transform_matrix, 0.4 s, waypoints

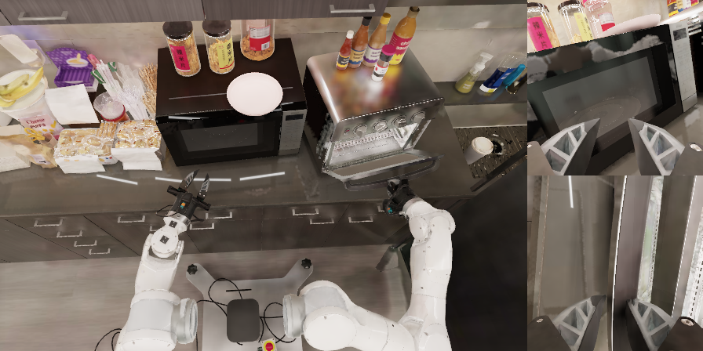R 430 -522 132, 81 10 -57, 56 14 82, 17. L 461 132 190, 92 -38 -3, -37 -88 -29, 29. Camera -48 -46 1143, 46 -3 -89, -4 -100 1
right matrix: -0.158 0.559 0.814 0.430 0.986 0.135 0.099 -0.522 -0.055 0.818 -0.573 0.132; gripper: 0.017
left matrix: -0.080 -0.375 0.924 0.461 -0.278 -0.881 -0.382 0.132 0.957 -0.287 -0.034 0.190; gripper: 0.029

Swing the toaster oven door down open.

right matrix: -0.153 0.532 0.833 0.411 0.988 0.114 0.109 -0.524 -0.037 0.839 -0.542 0.088; gripper: 0.016
left matrix: -0.089 -0.408 0.909 0.472 -0.404 -0.819 -0.407 0.116 0.910 -0.404 -0.092 0.211; gripper: 0.028
